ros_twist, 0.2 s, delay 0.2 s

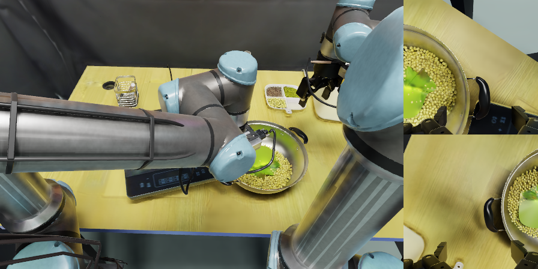R 527 -319 184, 0 0 -100, -43 90 0, 88. L 317 -35 139, 0 0 -100, -55 84 0, 87. Camera -110 28 723, 67 1 -74, 2 -100 1

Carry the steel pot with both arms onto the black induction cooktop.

right_twist: {linear: {x: 0.002, y: -0.003, z: 0.003}, angular: {x: 0.00, y: -0.01, z: -0.01}}
right_gripper: {position: 0.088}
left_twist: {linear: {x: 0.000, y: 0.000, z: 0.000}, angular: {x: 0.00, y: 0.00, z: 0.00}}
left_gripper: {position: 0.087}
